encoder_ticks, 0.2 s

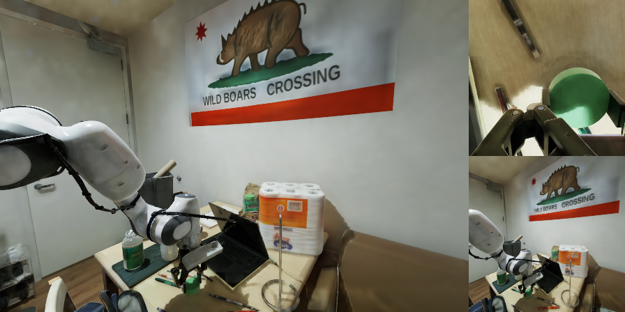R joints -36 39 26 -114 -31 147 -72, 591 -89 41, 1 -1 -100, -99 14 -1, 60. Camera 233 -629 599, 74 66 -12, 66 -75 -2
1643,2494,2346,747,1701,3723,1229,60

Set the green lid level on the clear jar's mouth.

1629,2482,2358,736,1708,3713,1214,20
